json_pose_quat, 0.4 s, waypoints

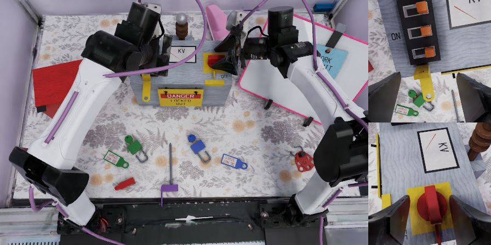R 438 -79 214, 20 92 -33, 98 -21 2, 53. L 398 110 251, 56 -12 -82, -21 -98 1, 70. Camera 22 27 893, 31 -1 -95, -3 -100 0
{"right": {"position": [0.438, -0.079, 0.214], "rotation": [0.361, -0.630, -0.516, -0.455], "gripper": 0.053}, "left": {"position": [0.398, 0.110, 0.251], "rotation": [0.034, 0.948, -0.098, 0.300], "gripper": 0.070}}

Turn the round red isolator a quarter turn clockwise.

{"right": {"position": [0.442, -0.082, 0.207], "rotation": [0.349, -0.644, -0.507, -0.454], "gripper": 0.052}, "left": {"gripper": 0.069}}
